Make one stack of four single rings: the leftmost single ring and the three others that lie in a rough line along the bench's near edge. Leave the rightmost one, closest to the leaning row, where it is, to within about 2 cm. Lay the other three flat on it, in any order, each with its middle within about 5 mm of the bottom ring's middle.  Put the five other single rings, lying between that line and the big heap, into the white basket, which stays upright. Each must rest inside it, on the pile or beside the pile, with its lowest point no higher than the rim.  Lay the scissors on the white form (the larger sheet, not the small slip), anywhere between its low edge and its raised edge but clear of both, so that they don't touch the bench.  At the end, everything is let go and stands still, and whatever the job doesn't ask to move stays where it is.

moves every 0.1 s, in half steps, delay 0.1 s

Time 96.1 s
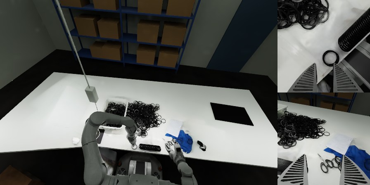C547 R584778353497564577599490512097e578752216 L494806358500600500564499423048e442660343

R505514516485494493493 L479462490500498502529
R505516516479494492500e694462599 L479458488500500500515e462480483
R509520515475494490500e703442614 L474452482e454478478
R516532523464486485493e715424657 L483466488
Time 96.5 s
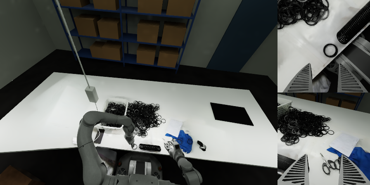C547 R582782356493568573598490519090e596751227 L490797355500600500564500423075e436655340

R523538530456480482493e718398687 L494486499
R534542537452478476489e710368708 L498496498
R546544542447476473492e691338719 L498496498
R567540548449478471489e653332717
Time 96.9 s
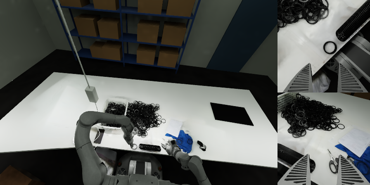C547 R574790357485579559594493533077e615744244 L489796355500600500564500423075e433653338

R590528562457484468493e589364701
R583516571465486471489e539394681
R561514571468482477493e516398675
R543512572466478479490e502386675
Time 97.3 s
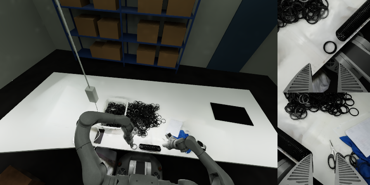C547 R578801360489594534587493548062e630727274 L489796355500600500564500423075e433653338

R539512575466478479493e486372678
R537514577464476479489e467362684
R539512579464474477493e444368680
R545496572474480478500e451384643
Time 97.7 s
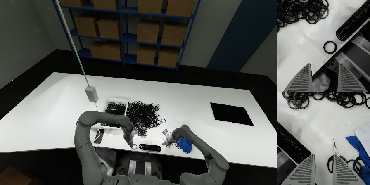C547 R578809364491599513580499559048e628716295 L489796355500600500564500423075e433653338

R546490568484486481500e459408602
R530488566497492488500e471440561
R502498544
R494510519500498500500
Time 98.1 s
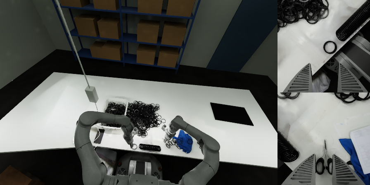C547 R583812373500600502575499566046e621703312 L489795354500600500564500423075e433653338

R499514506
R498512504e495478512
R500514504e497472512
R496500522502498500500
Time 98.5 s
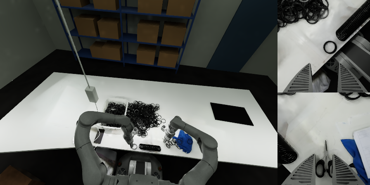C547 R584816372500600500575500567046e620701314 L489795354500600500564500423075e433653338

R495502514
R499508506
R500508504e497486508
R500506500e497486506
